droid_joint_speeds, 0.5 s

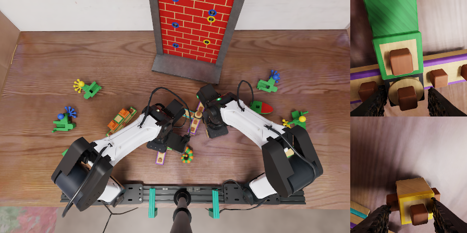R joints 30 95 57 -51 -1 103, 241 -117 44, -1 0 -100, -96 -28 1, 39. L joints -43 92 55 -56 2 67, 186 82 53, -4 2 -100, -94 33 5, 36. Camera 0 21 873, 34 1 -94, 0 -100 -1

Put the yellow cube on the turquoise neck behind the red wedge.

[0.00, 0.00, 0.00, -0.01, 0.00, 0.00, 0.57, -0.01, -0.14, 0.06, -0.17, -0.10, -0.53, 0.60]
